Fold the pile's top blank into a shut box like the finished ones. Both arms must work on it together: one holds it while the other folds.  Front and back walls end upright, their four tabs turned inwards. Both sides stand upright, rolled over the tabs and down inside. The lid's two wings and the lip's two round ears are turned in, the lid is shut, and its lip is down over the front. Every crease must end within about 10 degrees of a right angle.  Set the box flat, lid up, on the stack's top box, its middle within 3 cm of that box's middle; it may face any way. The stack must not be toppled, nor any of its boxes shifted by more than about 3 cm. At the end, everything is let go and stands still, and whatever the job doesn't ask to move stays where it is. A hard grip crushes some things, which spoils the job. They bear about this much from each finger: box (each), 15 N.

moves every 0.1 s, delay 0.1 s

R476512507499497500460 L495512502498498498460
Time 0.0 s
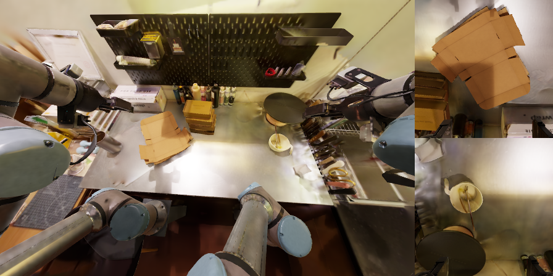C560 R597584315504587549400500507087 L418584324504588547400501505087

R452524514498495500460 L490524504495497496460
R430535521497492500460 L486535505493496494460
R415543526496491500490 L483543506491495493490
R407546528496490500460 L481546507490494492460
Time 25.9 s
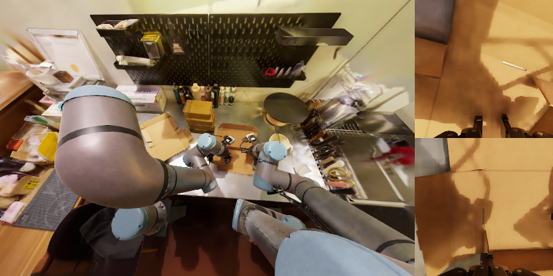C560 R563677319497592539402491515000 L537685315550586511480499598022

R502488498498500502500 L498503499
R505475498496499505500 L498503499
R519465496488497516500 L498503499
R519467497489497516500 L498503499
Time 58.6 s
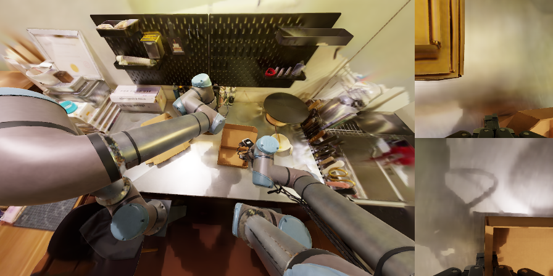C560 R561682307502599514401500515009 L515650345526596489595473485001

L517499495
R499501499 L512500499
R498501499 L508500501
R498501499499500501516 L505501501
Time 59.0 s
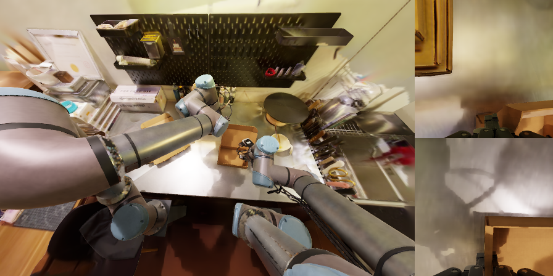C560 R561682307502599514401500515009 L518650344526596489595473485001

R498501499499500501516 L503500501
R498500499499500501515
R498500499499500500515
R500499500500500500508
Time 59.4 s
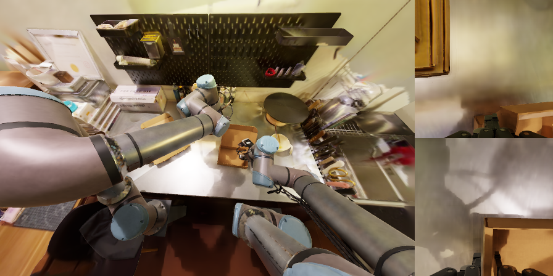C560 R561682306501599513401499515024 L519650344526596489595473485001

R500499501
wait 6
L488502493504499501500
L477504486508498502500
R500485500 L474515466515496504528
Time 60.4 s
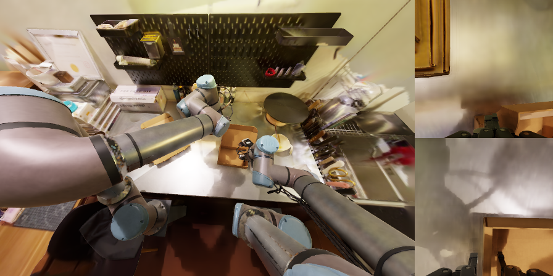C560 R561682307502599514401500515024 L517651343525596492595474485001

R500470500 L475525448521495507528
R510458506499499510476 L485534433522496510528
R520450512498498520476 L495540423522496512528
R537450523496498536476 L504543418520497513513
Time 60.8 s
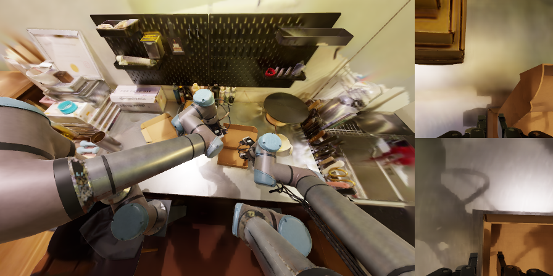C560 R562673308495599513401493514017 L513658328517598509598484485029

R550450532495497549490 L509545416518498514500
R556457546495497546489 L510547430515499512500
R558463558495498540500 L509549445512499510500
R551473560497499527500 L507549467508500507500
